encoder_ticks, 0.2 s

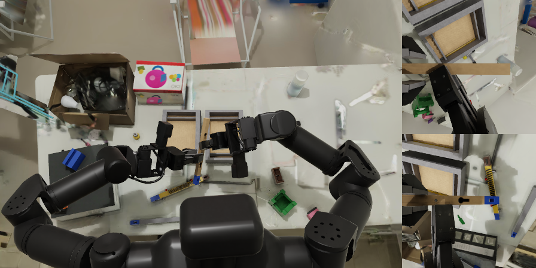R joints -48 -39 58 -107 43 -43 52, 366 15 243, 10 61 -78, -24 78 58, 16. L joints 135 115 109 -125 98 27 7, 337 45 225, 23 -79 -57, -57 -59 58, 32. Camera 36 23 1308, 33 0 -94, -3 -100 -1
1502,1599,2709,835,2539,1556,2635,16,3590,3351,3288,627,3167,2356,2129,32

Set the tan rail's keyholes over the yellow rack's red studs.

1502,1599,2709,835,2539,1556,2635,0,3591,3365,3284,636,3162,2355,2134,32
